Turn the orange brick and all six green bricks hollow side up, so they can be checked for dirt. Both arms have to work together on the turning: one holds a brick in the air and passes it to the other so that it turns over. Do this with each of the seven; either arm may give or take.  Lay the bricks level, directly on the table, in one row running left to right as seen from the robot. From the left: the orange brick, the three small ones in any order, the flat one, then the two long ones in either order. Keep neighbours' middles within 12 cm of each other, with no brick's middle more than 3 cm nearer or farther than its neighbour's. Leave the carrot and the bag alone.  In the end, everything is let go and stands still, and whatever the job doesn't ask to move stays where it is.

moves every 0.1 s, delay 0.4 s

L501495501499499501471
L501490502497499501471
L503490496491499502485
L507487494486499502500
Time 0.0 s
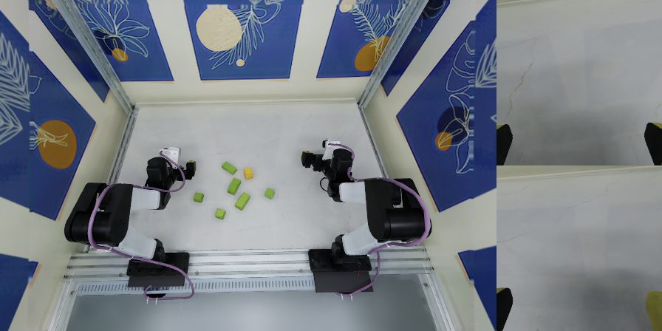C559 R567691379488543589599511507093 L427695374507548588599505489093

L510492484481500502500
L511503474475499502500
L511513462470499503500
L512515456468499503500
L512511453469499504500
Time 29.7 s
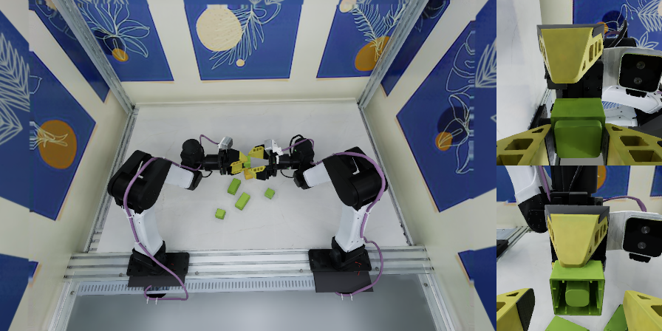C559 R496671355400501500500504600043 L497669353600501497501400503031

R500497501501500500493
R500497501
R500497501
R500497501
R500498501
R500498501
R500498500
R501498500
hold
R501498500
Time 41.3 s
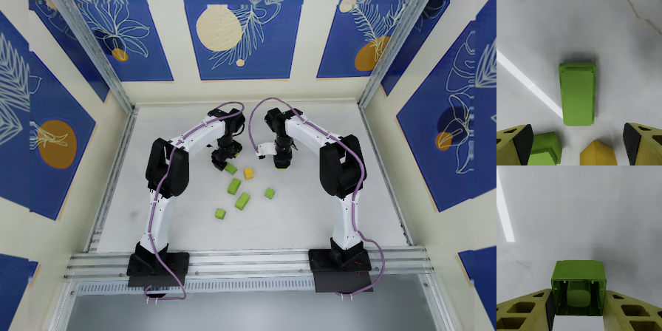C559 R531701368502600496500504600031 L476700371500600498560502580063

R501516499 L502519500
R502514498 L502517500
R501510501500500500490 L502512500
R500507502501500500490 L502508500
R499505503 L502506499
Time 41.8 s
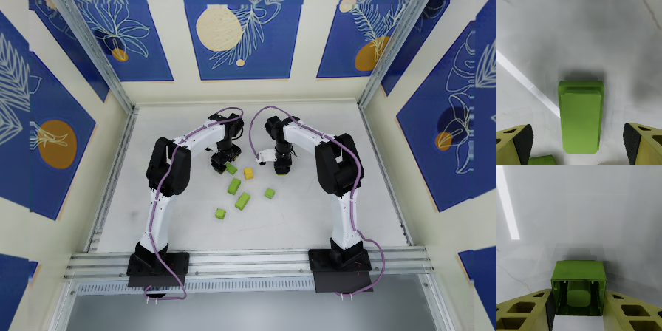C559 R531707367503600495500505600031 L475707371500600497560503580063

R498503505502500501490 L502505499
R497501507503500501490 L502505499
R496499509504500502490 L503504499
R496499510504500502490 L503504499
R496499510504500502490 L503503499
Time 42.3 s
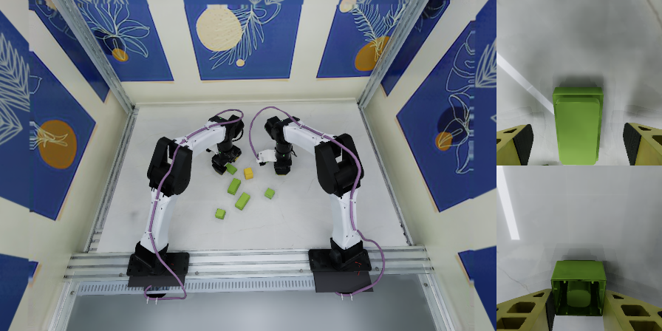C559 R531707367503600495500505600031 L476708371500600497560502580063

R496499510504500502490 L503503499
R495499509504500502490 L503503499
R495499509504500502490 L503503499
R495499509504500502490 L503503499
R496499510504500502490 L503503499
R496499510504500502490 L503503499
R496499509504500502490 L502503499
R495499509504500502490 L501503499
R495499509504500502490 L500503498
R495499509504500502490 L499502498
R495499509504500502490
R496499509504500502490
R497499507503500501490
R501499499
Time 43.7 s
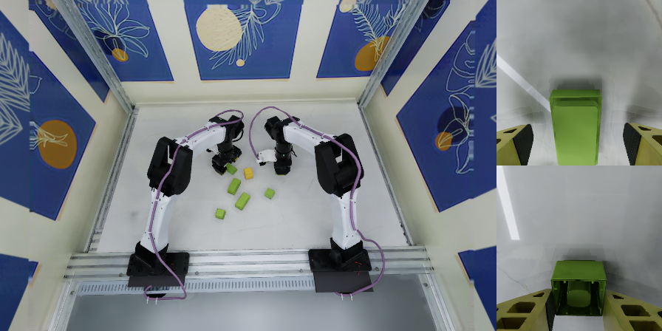C559 R531707367503600495500505600031 L476709372500600498561502579063

R502499496
R503499495
R503499494
R503499494
R504499494
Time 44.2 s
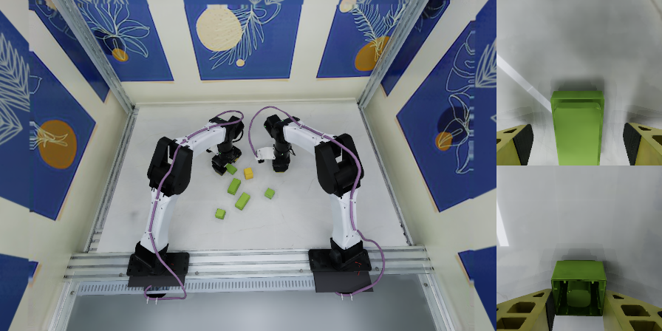C559 R529707371500600501500499600031 L476709371500600498561502579063

R504499495497500498490
R504499494497500498490
R503498494497500498490
R504499494497500498490
R504499494497500498540 L500499500500499500460
R504499494497500498540 L500499500500499500460
R504499494497500499540 L500499500500499500474
R504499494497500498522 L500499500500499500488
R503499494497500498514 L500499500500499500489
R503499494 L500499500500499500489
R504498494
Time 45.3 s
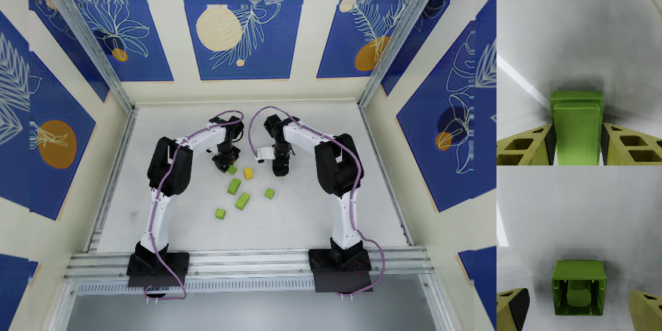C559 R529707371500600501500499600077 L476709371500600498561502579031

R504499495497500498500
R504499494
R504499494497500498500
R503499494
R503494495498500503500
R502490495499500507500
R500480495499499515500 L501488501501500499490
R500469495500499521500 L501478503502500499490
R496456495502499525500 L503467503503501495490
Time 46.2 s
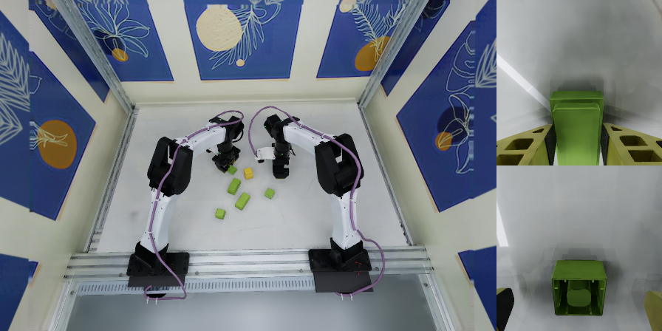C559 R529707371499600501500499600091 L476709371500600498561502580031

R491450495503498528500 L504456503504503492490
R486455490503497529500 L507450501508506485490
R485462486501497529500 L511446500511510479490
R484468484500497529500 L512451498513512475490
R483468485501497530500 L516460501515513473490
